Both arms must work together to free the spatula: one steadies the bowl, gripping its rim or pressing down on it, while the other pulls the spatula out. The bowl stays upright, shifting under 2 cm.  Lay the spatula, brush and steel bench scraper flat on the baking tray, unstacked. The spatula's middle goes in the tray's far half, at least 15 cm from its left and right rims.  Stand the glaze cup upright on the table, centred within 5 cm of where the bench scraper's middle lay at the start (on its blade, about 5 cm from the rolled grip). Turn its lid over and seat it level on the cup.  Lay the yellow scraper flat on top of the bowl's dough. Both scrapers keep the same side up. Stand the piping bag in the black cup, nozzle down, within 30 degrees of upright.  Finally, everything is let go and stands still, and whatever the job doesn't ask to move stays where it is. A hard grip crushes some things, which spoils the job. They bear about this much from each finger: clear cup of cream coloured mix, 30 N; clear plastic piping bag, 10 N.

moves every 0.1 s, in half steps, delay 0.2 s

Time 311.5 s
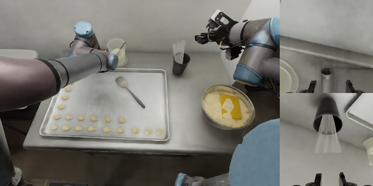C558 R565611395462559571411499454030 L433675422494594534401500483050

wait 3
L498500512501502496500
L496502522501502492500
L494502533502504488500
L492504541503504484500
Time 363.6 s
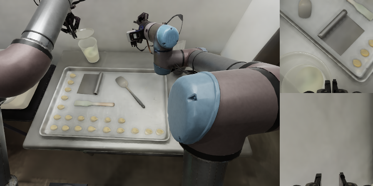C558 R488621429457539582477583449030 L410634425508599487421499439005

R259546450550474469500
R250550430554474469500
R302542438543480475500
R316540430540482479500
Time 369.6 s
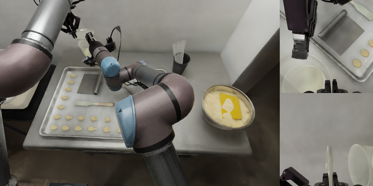C558 R427633424447515583508599487008 L410634425508599487421499439005

L500500500500500500513
hold
hold
hold
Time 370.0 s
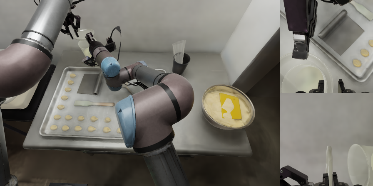C558 R427633424447516583508599487008 L410634425508599487421499439025

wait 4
L499480504
L497460506
L497442508506500503500
L495434507509500508500
L495424507522500514500
L497416506531500520500
L497408506540500526500
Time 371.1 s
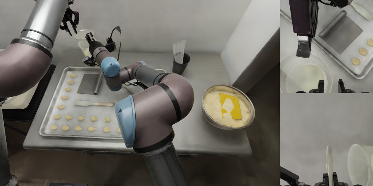C558 R427633424447516583508599487008 L409628426507599489421499439025

L497410504544500528500
L498430502535500523500
L500452500524500514500
L500474500513500508500
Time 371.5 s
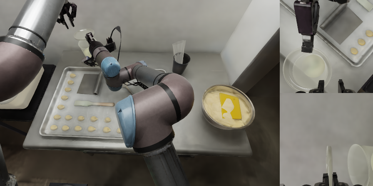C558 R427633424447516583508599487008 L409618427497600504421500439025

L500488498506500503500
L500494498
hold
hold
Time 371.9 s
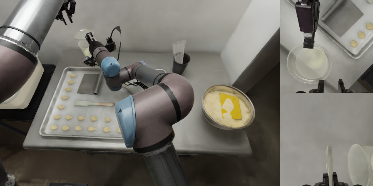C558 R427633424447515583508599487008 L408613427493599511421501439025

hold
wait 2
R500500500475506536492
R500500500452514575492
R500500500429520609492
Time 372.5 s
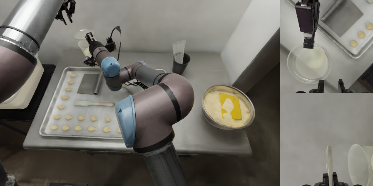C558 R427633424447515583508599487008 L409613426493599512421501439025

R500500500415524633492
R500500500407526644492
R500500500403528651492
R502500500401530655492
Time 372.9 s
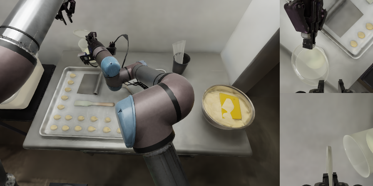C558 R427633424447516583469588464008 L409613426493599511421501439025

R502502500398530658492
R502502500396530660492
R502502500395530664492
R502502500392532667492
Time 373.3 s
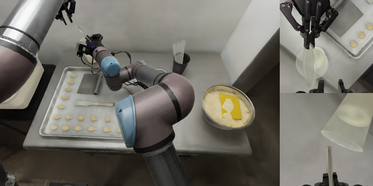C558 R427633424447516583425537445008 L409613426493599511421501439025

R502502500390532671492
R502500500387532675492
R502500500386534679492
R500500500384534682492
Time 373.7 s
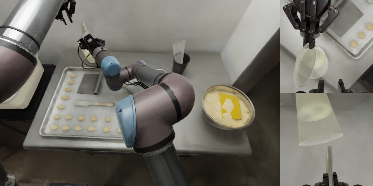C558 R427633424447516583418468453008 L409613426493599511421501439025

R500500500381534686492
R500502500403528651492
R500502500426522617492
R500502500446516584492
